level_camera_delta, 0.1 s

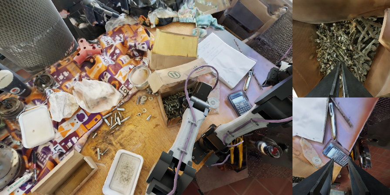R 545 652 294, 2 100 4, 88 0 -47, 33. L 183 751 236, 1 94 34, 34 32 -88, 4. Camera 794, 0 94 35, 100 0 0

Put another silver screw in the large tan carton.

R500500500500500500501 L506478524512500496498
